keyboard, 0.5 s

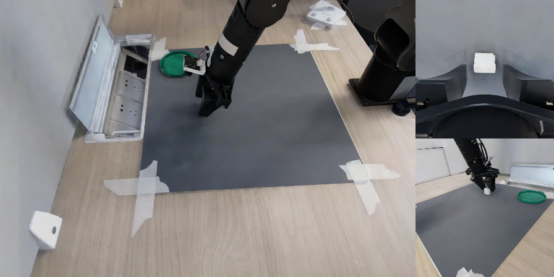R -18 402 392, -41 91 -4, 13 1 -99, 45. Camera 430, -2 80 60, 100 2 0

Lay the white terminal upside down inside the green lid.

> a4 f1 s1 i2 l19
